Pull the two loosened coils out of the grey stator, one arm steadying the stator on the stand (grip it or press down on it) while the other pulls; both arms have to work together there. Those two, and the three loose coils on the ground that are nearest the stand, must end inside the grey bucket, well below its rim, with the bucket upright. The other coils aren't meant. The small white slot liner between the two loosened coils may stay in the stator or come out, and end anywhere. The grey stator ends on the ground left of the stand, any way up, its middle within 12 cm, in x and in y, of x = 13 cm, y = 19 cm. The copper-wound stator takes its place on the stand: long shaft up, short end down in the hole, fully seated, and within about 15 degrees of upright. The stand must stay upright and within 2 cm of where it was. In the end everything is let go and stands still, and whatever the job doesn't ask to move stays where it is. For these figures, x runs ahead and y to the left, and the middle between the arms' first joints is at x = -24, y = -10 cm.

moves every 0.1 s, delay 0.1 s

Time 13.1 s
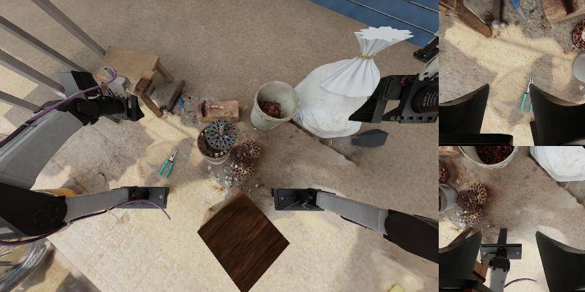C577 R608581295500589546600500499087 L406634323517578560594504467060

L515565529503519500494
L515565529504519500492
L515565529504519500494
L516565528504519499491
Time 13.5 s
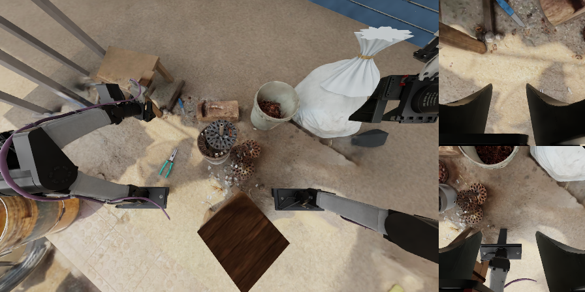C577 R608581295500589546600500499087 L409661334528576559587506451049

L516564530505519499494
L515558537507518499491
L515553542509518499494
L515551542509518499491
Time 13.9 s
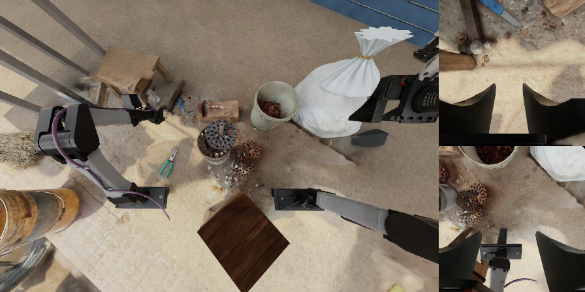C577 R608581295500589546600500499087 L412685344537574556579507439038

L515552540509518499494
L516546536508515499500
L517539533507511499500
L517526528506508499500
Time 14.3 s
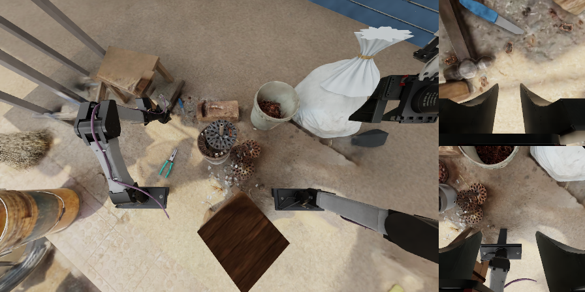C577 R608581295500589546600500499087 L415703352544572554572508431033

L515518524506506499500
L510506517505504499500
L506500512504503499500
L505496510504503499500
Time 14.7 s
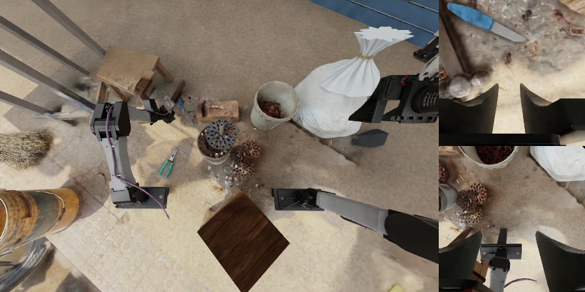C577 R608581295500589546600500499087 L417707355545571554570509429033

L505496510504502499500
L505497510504502499500
L505497509504503499500
L504498506502502499500
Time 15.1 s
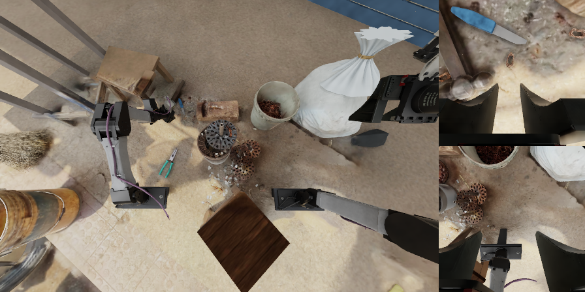C577 R608581295500589546600500499087 L417707357546570555570511429033

L503499503
L502500502
hold
hold
